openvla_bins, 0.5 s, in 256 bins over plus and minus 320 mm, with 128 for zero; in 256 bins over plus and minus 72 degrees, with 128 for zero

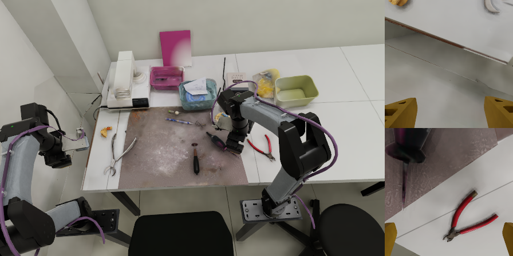R 194 41 924, 23 46 86, 43 -84 33, 92. L -442 86 816, -6 32 95, 34 90 -28, 55. Camera 891, -2 -53 -85

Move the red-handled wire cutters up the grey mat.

161 124 130 132 150 170 255 128 128 128 128 128 128 152
